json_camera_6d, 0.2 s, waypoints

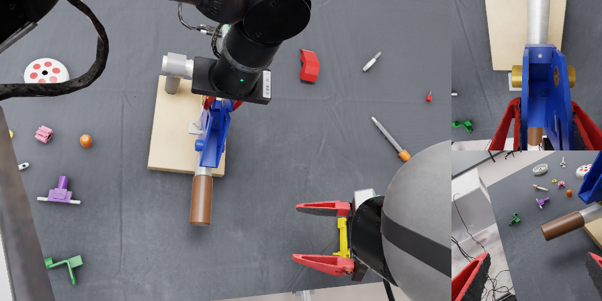R 113 120 492, -98 -8 18, 18 -73 66, 73. L -10 -70 532, -23 32 92, 97 12 21, 31. Camera 700, 24 -32 -92
{"right": {"position": [0.113, 0.120, 0.492], "rotation": [-0.080, -0.682, -0.727, 0.184, -0.727, 0.662], "gripper": 0.073}, "left": {"position": [-0.010, -0.070, 0.532], "rotation": [0.041, -0.938, 0.343, 0.972, 0.118, 0.206], "gripper": 0.031}}

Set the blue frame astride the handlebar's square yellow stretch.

{"right": {"position": [0.113, 0.120, 0.493], "rotation": [-0.086, -0.686, -0.723, 0.181, -0.724, 0.666], "gripper": 0.073}, "left": {"position": [-0.011, -0.069, 0.536], "rotation": [0.042, -0.938, 0.345, 0.970, 0.121, 0.211], "gripper": 0.000}}
